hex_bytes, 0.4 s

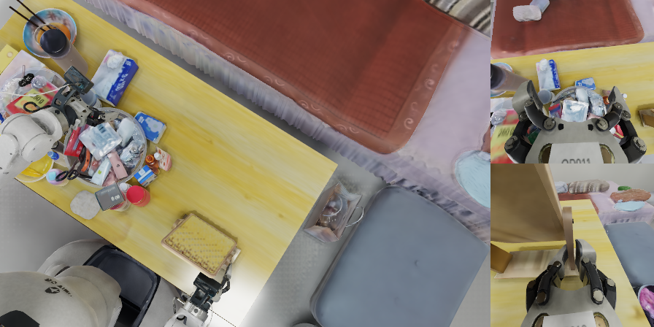R -38 1382 -30, 54 17 82, 83 0 -55, 11. L -375 1201 411, 52 60 61, 76 -1 -64, 126. Camera 1466, 1 98 19, 100 -1 0

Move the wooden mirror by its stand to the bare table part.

7FB8027F8800800800FFF800800800800800800000
